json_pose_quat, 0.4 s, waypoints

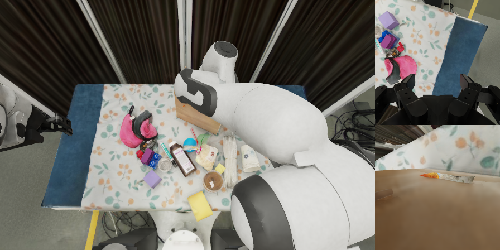R 623 -57 130, 5 23 -97, -33 -91 -24, 50. L 398 379 310, 0 0 -100, -27 96 0, 80. Camera 195 -40 882, 39 2 -92, 1 -100 -2
{"right": {"position": [0.623, -0.057, 0.130], "rotation": [0.121, -0.978, 0.171, -0.007], "gripper": 0.050}, "left": {"position": [0.398, 0.379, 0.310], "rotation": [0.002, -0.134, 0.991, -0.002], "gripper": 0.080}}

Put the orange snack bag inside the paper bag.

{"right": {"position": [0.621, -0.057, 0.131], "rotation": [0.113, -0.979, 0.170, -0.003]}, "left": {"position": [0.398, 0.380, 0.310], "rotation": [-0.001, -0.133, 0.991, 0.001]}}
